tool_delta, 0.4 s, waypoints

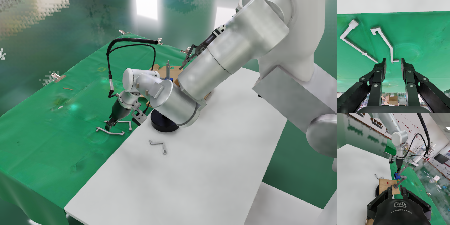R 71 772 1095, -73 56 -40, -68 -47 57, 31. L -255 962 947, -43 87 27, -52 1 -85, 29. Camera 1033, 0 68 73, 100 0 0

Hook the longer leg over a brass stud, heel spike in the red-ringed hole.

R500500500500500500499 L500497560499500501500
